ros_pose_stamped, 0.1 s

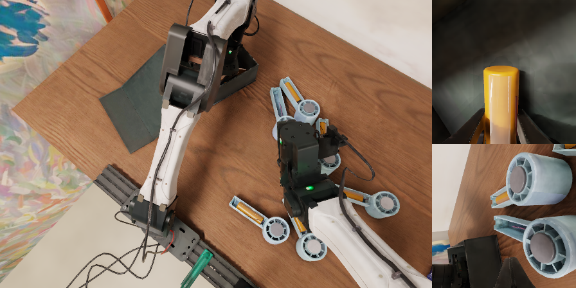R 372 136 106, 77 37 -52, -33 -46 -82, 0. L 409 385 19, -26 6 -96, 73 66 -16, 21. Camera 57 118 704, 26 21 -94, 61 -79 -1
right_pose: {position: {x: 0.3717, y: 0.1363, z: 0.1060}, orientation: {x: -0.794, y: 0.359, z: -0.313, w: 0.377}}
right_gripper: {position: 0.0000}
left_pose: {position: {x: 0.4091, y: 0.3851, z: 0.0186}, orientation: {x: -0.411, y: -0.901, z: 0.030, w: 0.133}}
left_gripper: {position: 0.0212}

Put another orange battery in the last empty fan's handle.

right_pose: {position: {x: 0.3717, y: 0.1363, z: 0.1061}, orientation: {x: -0.794, y: 0.359, z: -0.313, w: 0.377}}
left_pose: {position: {x: 0.4109, y: 0.3919, z: 0.0441}, orientation: {x: -0.410, y: -0.902, z: 0.016, w: 0.132}}
left_gripper: {position: 0.0100}
